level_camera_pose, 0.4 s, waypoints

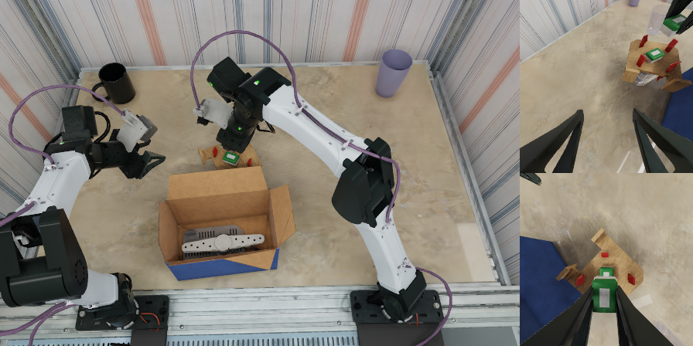R -76 760 514, -33 93 15, 38 -1 93, 26. L -258 780 506, 58 65 50, 66 0 -75, 60. Camera 936, -1 87 50, 100 1 0
R481690379467593515538499593026 L435695377558565550566500425060

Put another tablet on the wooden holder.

R480698380469594513538500593015 L435695376558565550565500424060
